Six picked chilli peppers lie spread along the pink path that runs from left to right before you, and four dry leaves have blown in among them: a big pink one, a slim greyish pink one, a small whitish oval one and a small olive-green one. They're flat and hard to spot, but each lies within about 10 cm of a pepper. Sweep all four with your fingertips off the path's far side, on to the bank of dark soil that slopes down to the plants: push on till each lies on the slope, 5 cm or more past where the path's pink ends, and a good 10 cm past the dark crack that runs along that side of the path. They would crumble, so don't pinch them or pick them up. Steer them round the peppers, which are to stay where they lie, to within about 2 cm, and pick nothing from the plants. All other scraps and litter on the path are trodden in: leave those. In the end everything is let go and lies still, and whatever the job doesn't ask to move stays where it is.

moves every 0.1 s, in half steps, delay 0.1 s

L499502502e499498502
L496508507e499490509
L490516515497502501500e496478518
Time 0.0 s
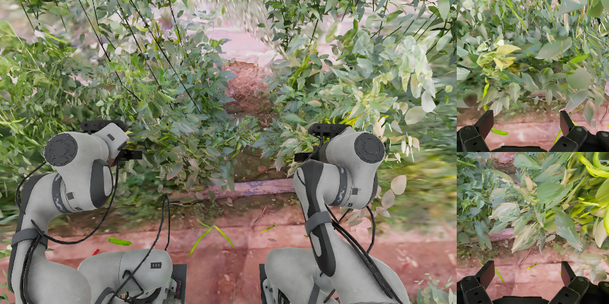C557 R569697370498589545600504498089e554649221 L411693370500587549600499501088e429649220

L484526525496504502500e493462534
L476538539492506505500e490446550
L468552548491506506500e485432569
L460566557489508507500e481420587
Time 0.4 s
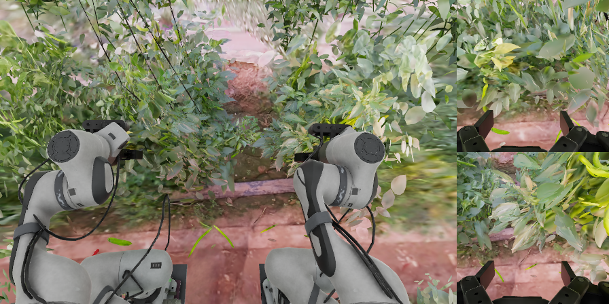C557 R569697370498589545600504498089e554649221 L409697373500588547600500499088e428645225

L454580563486508508500e479414605
L447592566485510509500e475410623
L442606570481512512500e473410641
L438618570480514513500e471412661
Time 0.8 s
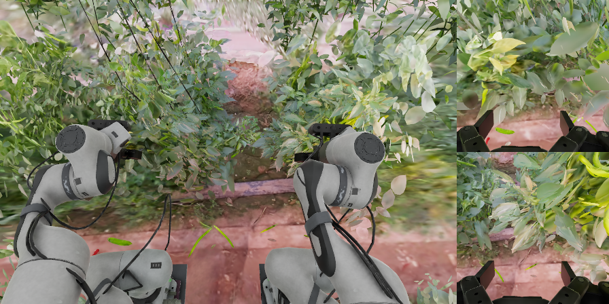C557 R569697370498589545600504498089e554649221 L403711380499591540600503495088e426634238

L434632567477516514500e469420679
L430646563476516516500e468430695
L428660554476518516500e468446706
L426674543475520517500e471462717
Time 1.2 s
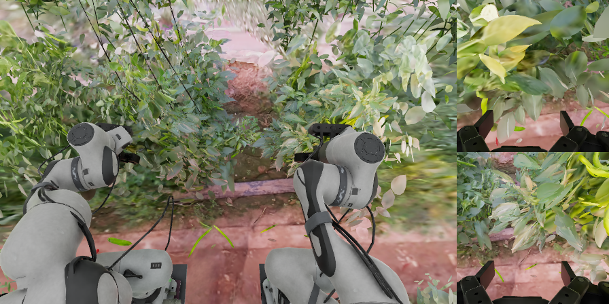C557 R569697370498589545600504498089e554649221 L394732387496595530599508488088e422625261

L423684530472522518500e471482725
L421694514471524520500e472504730
L417698500471526520500e475526732
L416702483470528521500e478548729
